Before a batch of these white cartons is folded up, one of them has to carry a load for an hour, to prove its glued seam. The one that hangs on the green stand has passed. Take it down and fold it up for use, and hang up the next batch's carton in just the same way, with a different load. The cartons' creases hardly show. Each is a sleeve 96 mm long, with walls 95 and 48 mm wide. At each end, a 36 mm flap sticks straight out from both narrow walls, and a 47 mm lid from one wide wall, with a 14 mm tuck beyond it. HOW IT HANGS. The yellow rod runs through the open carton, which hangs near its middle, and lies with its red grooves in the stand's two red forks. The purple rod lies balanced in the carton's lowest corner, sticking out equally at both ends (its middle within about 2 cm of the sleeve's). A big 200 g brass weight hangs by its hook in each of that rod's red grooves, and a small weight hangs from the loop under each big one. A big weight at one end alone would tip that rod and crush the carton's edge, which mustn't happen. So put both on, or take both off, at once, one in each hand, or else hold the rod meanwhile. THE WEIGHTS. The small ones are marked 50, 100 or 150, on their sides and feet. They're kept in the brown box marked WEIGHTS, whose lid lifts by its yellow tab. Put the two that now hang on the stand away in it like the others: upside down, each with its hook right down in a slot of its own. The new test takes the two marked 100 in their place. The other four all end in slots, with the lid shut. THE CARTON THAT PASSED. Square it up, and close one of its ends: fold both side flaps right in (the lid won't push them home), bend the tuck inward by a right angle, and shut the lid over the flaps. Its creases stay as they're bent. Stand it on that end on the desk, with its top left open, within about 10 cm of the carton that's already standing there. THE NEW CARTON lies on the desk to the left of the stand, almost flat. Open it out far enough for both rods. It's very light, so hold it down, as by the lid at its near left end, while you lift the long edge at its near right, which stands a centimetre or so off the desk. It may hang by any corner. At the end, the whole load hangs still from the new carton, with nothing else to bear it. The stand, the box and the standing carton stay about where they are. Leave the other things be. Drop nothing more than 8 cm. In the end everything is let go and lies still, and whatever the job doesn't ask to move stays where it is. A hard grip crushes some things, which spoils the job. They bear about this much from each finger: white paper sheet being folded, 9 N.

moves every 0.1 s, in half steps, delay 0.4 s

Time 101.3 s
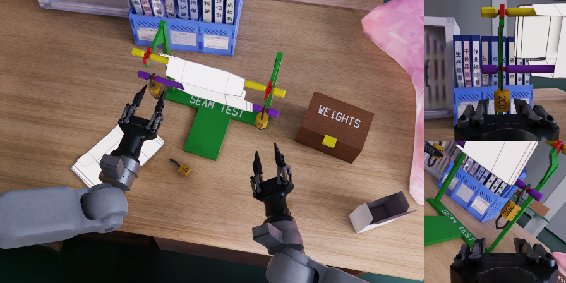C568 R532762353491514599582444515048e613731238 L466752387532500595595502468044e373698290

R500494530511544559500e384566541
R499510512504530540500e417542525
R498510504501512516500e463518510
R500506502
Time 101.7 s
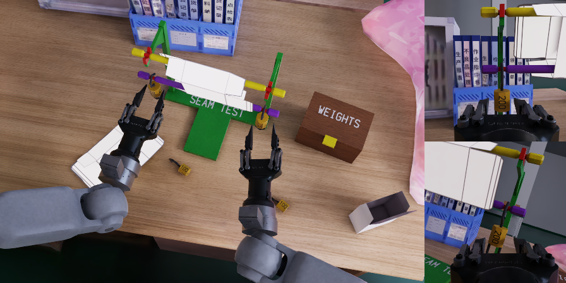C568 R530751364518497598597483482048e599742246 L466752387532500595595502468044e373698290

hold
hold
hold
R498500500500500500460 L500500500500500500460
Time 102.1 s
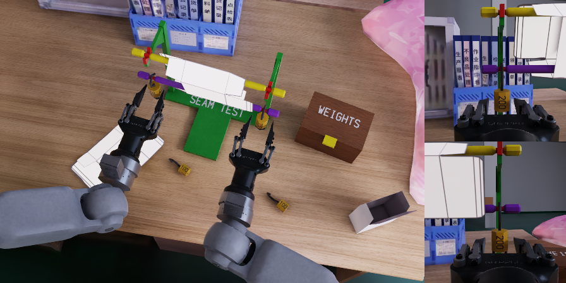C568 R530752366531499595595500469048e586749250 L466752387532500595595502468044e373698290

R498500500500500500460 L500500500500500500460
R500500500500500500463e487516483 L500500500500500500468
R500500500500500500474e489514483 L500500500500500500474
R500500498500502500474 L500500500500500500474
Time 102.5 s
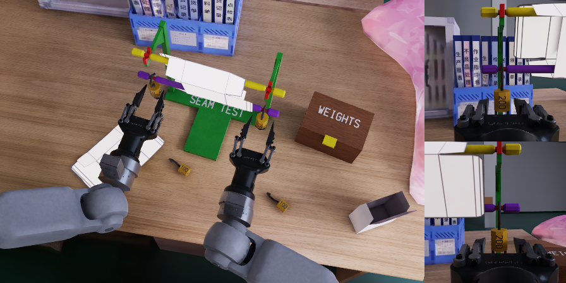C568 R530752366531499595595500469037e586749249 L466752387532500595595502468032e373698290

R500500500500500500474 L500500500500500500474
hold
hold
hold
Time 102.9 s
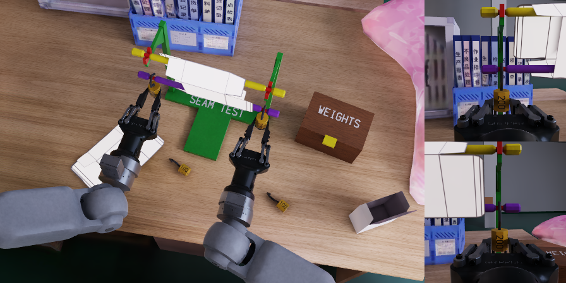C568 R530752366531499595595500469027e585751248 L466752387532500595595502468027e373698290

hold
hold
hold
R502488500 L500488500
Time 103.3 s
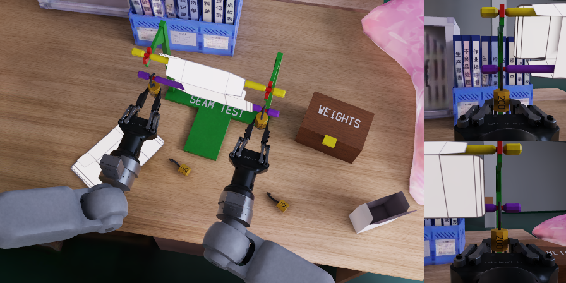C568 R530752366531499595595500469027e585751248 L466752387532500595595502468027e373698290

R502476500 L500476500
R500478500e485516483 L500476500
R498476492e480522473 L500478492
R493482480 L497478482
R489480485 L497478484e485502479
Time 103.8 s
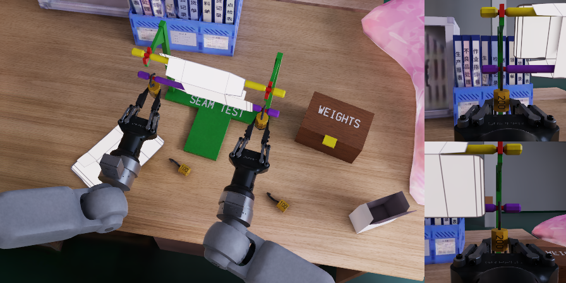C568 R530751366531500595595499469027e585751246 L466751387531501595595502469027e372697289

R489482483e481518475 L499486480e487506479
R489488477e476524465 L495492474
R489496481 L495494480
R491494480 L497496480
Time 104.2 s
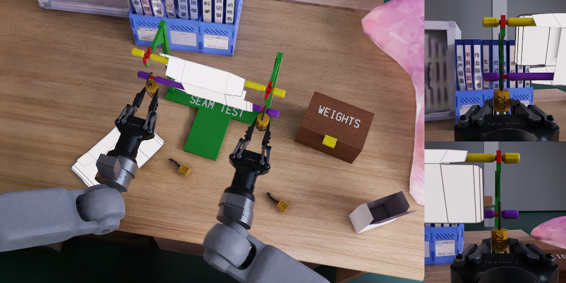C568 R530748364531500595595499469027e583754242 L465748385531501595595502469027e370696287

R491492476e482516471 L495498474
R489496479e478520467 L495500478
R491504480492496502490 L488504493492502502490
R491504480486492503490 L480508501486506507490
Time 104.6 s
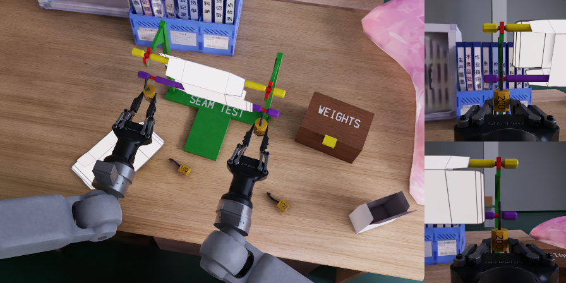C568 R528747360531499595595500469027e580757237 L464747381531500595595502469027e368695284

R493502476486490505490 L474504505484506509490
R493504478486490503490e502506466 L480502505486506507490
R493504478486490503490e498508464 L480500507488506505490
R495506476484492505490 L478504507486506507490
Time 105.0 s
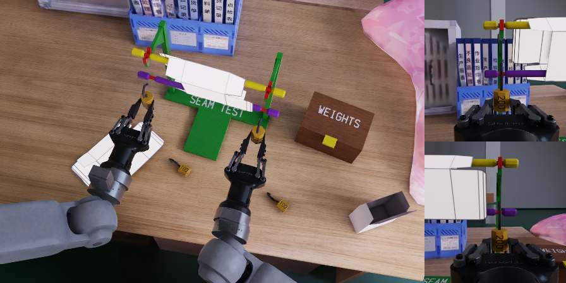C568 R526749355528505596596498472027e579759232 L461750379533507594594503466027e365693280

R495504476484490503490 L474504507484504507490
R495500480488490503490 L478500507486504507490
R495502480486492503490 L480500507486506507490
R493506478484490503490 L478502507486506507490
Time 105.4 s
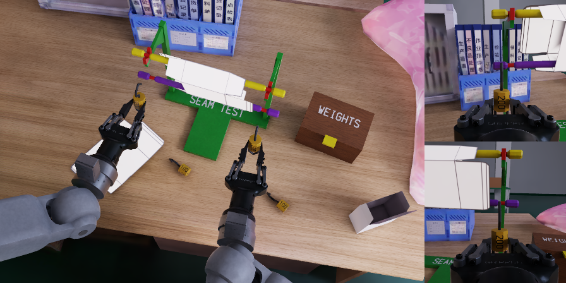C568 R525753350521518596598496479027e581759226 L456753379537521591592504462027e361687274

R495502478484490505490 L473502512486506507490
R497502480486492503490 L475502511486504507490
R495500480488492503490e527486511 L473502514486504507490
R495506478486490503490e533480518 L475504511486506507490
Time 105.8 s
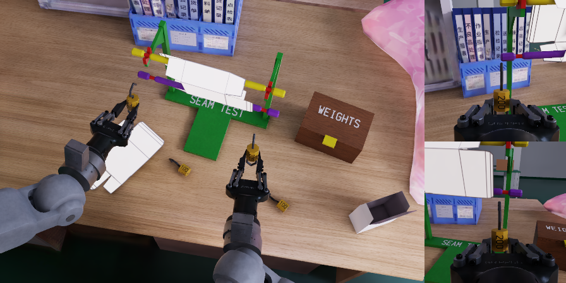C568 R523756346514530594599496487027e583759224 L452755380539534586590504457027e359684268

R497500480486490501490 L469504514486504509490
R495498482486492501490 L473502512486504509490
R497500484486492501490e528480526 L475502511486504507490
R495506482484492503490e536474534 L473506512486504509490
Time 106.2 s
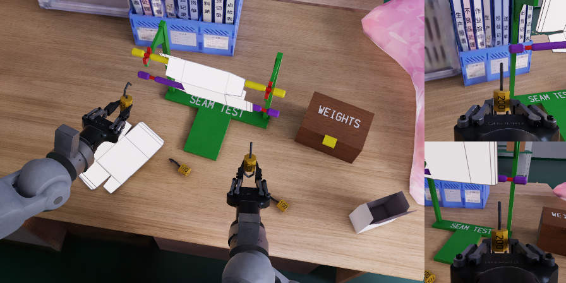C568 R522759341507542591600497494027e587757224 L447758380541546579588504452027e357682265

R499502486486492501490 L471508514486504509490
R495502486488492501490 L477506513488504507490
R497504488486494499490e522478535 L479506513486504509490
R497508486484496499490e527470547 L479510511485506511490
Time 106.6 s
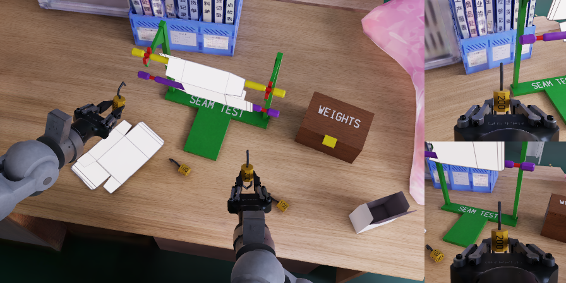C568 R521762336500554584600498501027e591754227 L442761381540558571586504449027e357681264

R497504488484494499490 L479508513486506509490
R497506488486494499490 L479508513488504509490
R500506492486496499490e520472539 L479510513488504509490
R497512490484496499490e525464547 L481512511487506511490
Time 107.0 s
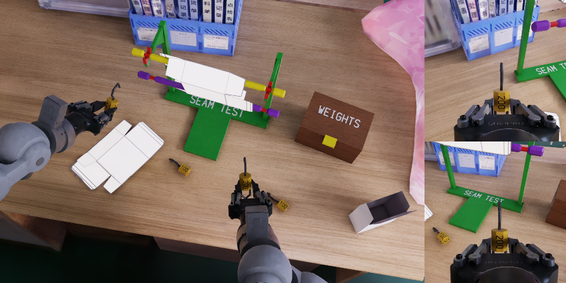C568 R520765332496564577600498506027e595751232 L438765382539569562583503444027e358682266

R502512492484496497490 L477514511487506511490
R502510492486496497490 L483508513490504509490
R498512494484498497490e542424570 L481512513489504511490
R502516494482498495490e544410578 L482516509487506511490
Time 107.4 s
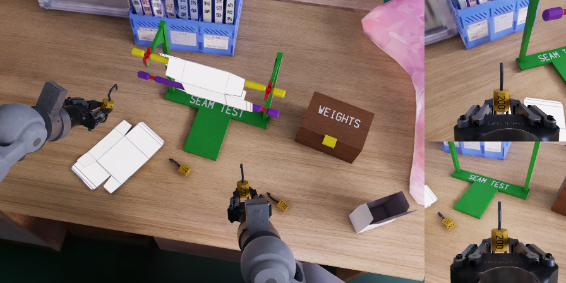C568 R518769328493574567599500511027e599745240 L434769382536578552580503440027e360682271

R508514498484496493490 L478518509487506513490
R504512498486496497490 L476516509489504513490
R502514496486498497490e510454539 L478516509489504513490
R500518494482498495490e507446548 L480520507487506513490
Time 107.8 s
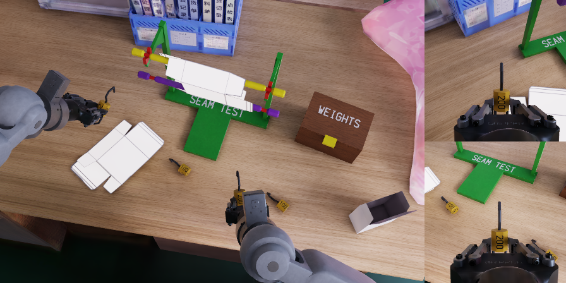C568 R517773325492583555599500513027e603736250 L431772383532585542577503436027e363680277

R502518496482498495490 L478522507485506513490
R500514498486498497490 L478518509489504511490
R498516494484498497490e500454538 L479516511489504511490
R498516494484498495490e499442546 L480518507489506513490e549462545
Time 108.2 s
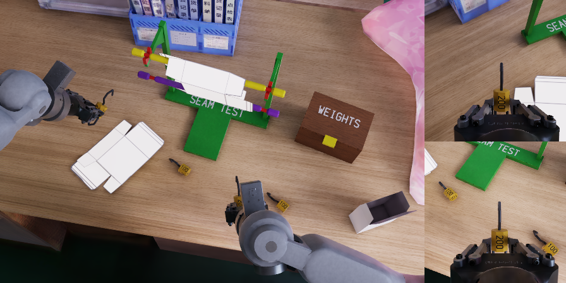C568 R517777322493590543599500516027e606726258 L428777384526591532574503432027e369670287

R502512500488498495490 L483514511491506513490
R498514496486498497490 L482512507491504511490
R496512496488498499490e496456530 L482512507492502508490
R498508502492498496490e498444534 L486514505492502506490e550472533
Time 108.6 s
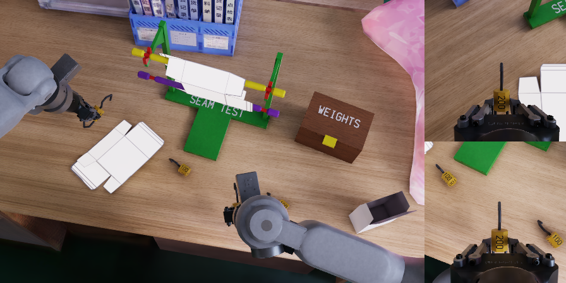C568 R517781319494595531598500517027e606719265 L425781384519596522570502429027e377664296

R504508502492498494490 L486512505492502506490e558466537
R498508498490500499490 L484506509495504510490
R498508498492500498490e493458524 L484506509494502508490
R498506500494498498490e494444528 L490510503494502506490
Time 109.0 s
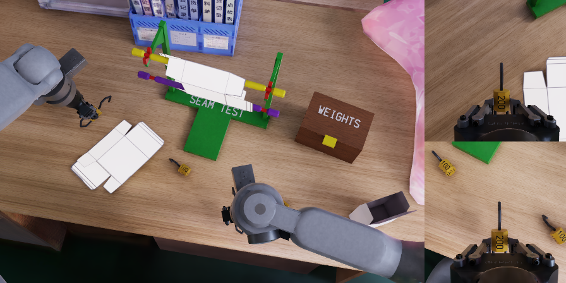C568 R516785318496597522598500519027e605712270 L423785384515598515568500427027e386660302

R502504504494498496490 L488510505494502504490e547484523
R502506502494500498490 L490508503494502504490e555478525
R498506500494498498490e491458521 L486502507496502506490
R498506498494498498490e489444527 L490502507496502506490
